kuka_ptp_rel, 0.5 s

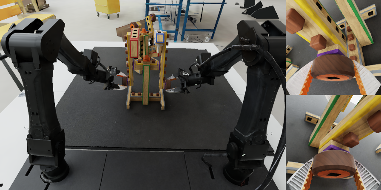R joints 8 111 58 -8 -58 -85, 387 -115 114, 23 86 -45, 90 -1 44, 51. L joints -3 114 60 3 57 82, 412 110 115, 26 -87 -42, -85 -1 -52, 51. Camera -218 11 557, 77 0 -64, 1 -100 1

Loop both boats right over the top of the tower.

R: PTP_REL {A1 0.56, A2 -11.09, A3 -8.26, A4 -1.97, A5 0.29, A6 0.95}
R: GRIP(39.5)
L: PTP_REL {A1 0.37, A2 4.78, A3 13.89, A4 -9.85, A5 0.40, A6 0.84}
L: GRIP(39.1)
